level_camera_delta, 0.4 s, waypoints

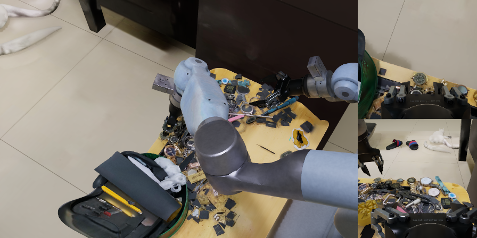R 235 1017 789, -76 57 31, 40 4 91, 103. L -43 1102 705, -25 97 7, 27 0 96, 48. Camera 1149, 0 83 56, 100 0 0

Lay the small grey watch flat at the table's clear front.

L489534500500497500501
